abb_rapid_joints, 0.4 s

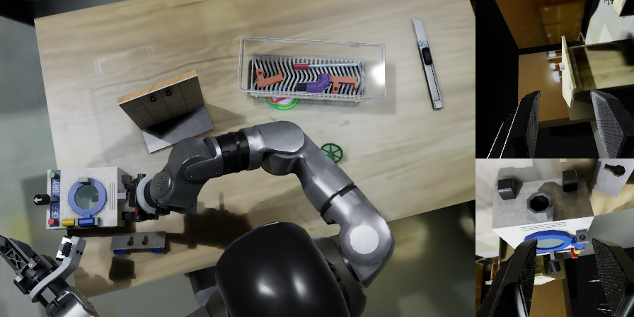R joints -88 -6 55 16 -74 -61 37, 244 161 102, 20 57 -80, -88 46 11, 42. L joints 30 62 14 -28 30 30 8, 272 361 139, 94 33 -7, -11 8 -99, 39. Camera 100 19 931, 15 -8 -99, -46 -89 0
T_ROB_R: MoveAbsJ [-87.9,-6.0,55.1,15.9,-74.3,-60.7,36.8], vmax, fine, tool0;
T_ROB_R: g_MoveTo 41.6;
T_ROB_L: MoveAbsJ [29.9,62.0,13.8,-27.7,30.2,30.0,8.2], vmax, fine, tool0;
T_ROB_L: g_MoveTo 39.2;

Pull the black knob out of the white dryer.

T_ROB_R: MoveAbsJ [-89.9,-5.7,55.6,18.0,-76.0,-61.7,34.4], vmax, fine, tool0;
T_ROB_R: g_MoveTo 42.0;
T_ROB_L: MoveAbsJ [25.7,65.2,5.5,-9.5,43.2,18.7,27.2], vmax, fine, tool0;
T_ROB_L: g_MoveTo 38.2;
